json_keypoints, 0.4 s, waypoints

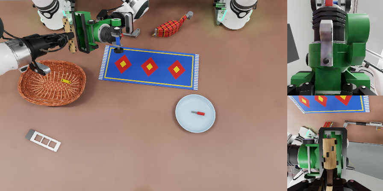R 365 -277 375, -66 58 -47, -44 -81 -39, 13. L 309 -191 326, 74 -38 55, -60 -3 80, 41. Camera 844 27 1039, -33 -2 -94, -2 100 -2
{"right": {"points": [444.5, -346.4, 431.0, 372.1, -263.2, 381.0, 357.6, -290.2, 368.1]}, "left": {"points": [220.1, -145.1, 260.2, 291.1, -191.4, 350.4, 327.7, -189.7, 302.1]}}

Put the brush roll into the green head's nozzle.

{"right": {"points": [430.3, -336.6, 422.4, 356.8, -259.5, 366.2, 347.6, -275.9, 359.3]}, "left": {"points": [227.2, -151.7, 257.0, 310.7, -196.3, 331.5, 323.2, -196.1, 314.7]}}
